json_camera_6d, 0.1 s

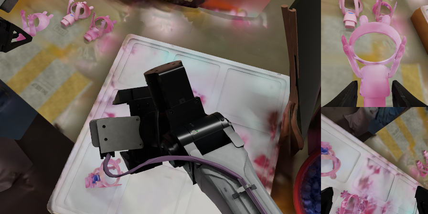R -69 39 671, -62 3 79, -13 -99 -7, 89. L -332 -171 876, 59 -2 81, 74 42 -53, 37. Camera 814, 0 -46 -89
{"right": {"position": [-0.069, 0.039, 0.671], "rotation": [-0.775, 0.149, -0.614, -0.133, -0.989, -0.072], "gripper": 0.089}, "left": {"position": [-0.332, -0.171, 0.876], "rotation": [0.328, -0.908, -0.259, 0.739, 0.418, -0.528], "gripper": 0.037}}

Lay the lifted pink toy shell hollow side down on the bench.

{"right": {"position": [-0.067, 0.088, 0.688], "rotation": [-0.871, -0.049, -0.489, -0.101, -0.956, 0.276], "gripper": 0.090}, "left": {"position": [-0.386, -0.184, 0.936], "rotation": [0.457, -0.857, -0.239, 0.789, 0.515, -0.336], "gripper": 0.021}}
